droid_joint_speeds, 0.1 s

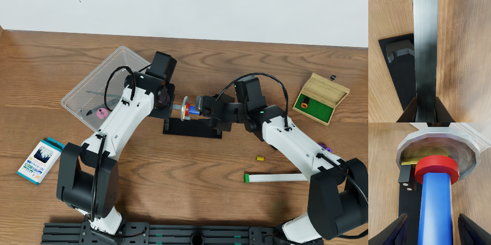R joints 24 96 62 -16 -33 -56, 354 -1 162, 30 71 -64, 94 -11 31, 44. L joints -20 100 81 -52 2 -99, 375 116 163, 31 -13 -94, 93 -15 33, 14. Camera -23 57 933, 41 0 -91, 4 -100 2

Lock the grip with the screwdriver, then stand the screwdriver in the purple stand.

[-0.28, -0.44, -0.18, -0.43, -0.15, -0.05, 0.53, 0.01, 0.00, 0.00, 0.01, 0.02, 0.02, 1.00]
